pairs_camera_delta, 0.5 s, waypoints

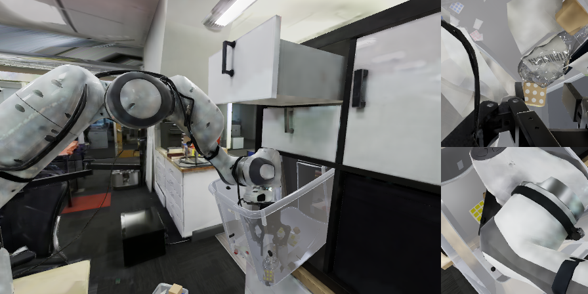R 164 353 643, -2 99 -12, 95 -2 -30, 44. Camera 521, 2 -99 -15

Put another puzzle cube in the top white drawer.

position x=-5 y=-1 z=-3 rotation rx=-0.3 ry=+0.1 rz=+1.0 grip=-1
